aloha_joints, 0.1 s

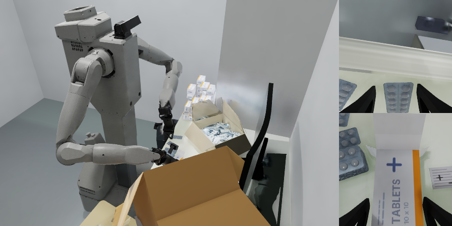R joints 3 -45 22 104 -2 -27 50, 457 -186 30, 22 60 -77, 94 -34 1, 65. L joints 43 43 -91 -116 -59 2 78, 354 73 14, 20 6 -98, -19 98 2, 49. Camera 818 -1210 1134, -29 77 -56, 94 35 0
[0.752, 0.751, -1.588, -2.027, -1.026, 0.029, 1.369, 0.55, 0.055, -0.788, 0.391, 1.817, -0.041, -0.474, 0.881, 0.73]

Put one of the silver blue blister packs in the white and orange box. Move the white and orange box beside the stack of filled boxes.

[0.742, 0.748, -1.583, -2.016, -1.037, 0.022, 1.366, 0.56, 0.048, -0.775, 0.401, 1.805, -0.034, -0.470, 0.877, 0.73]
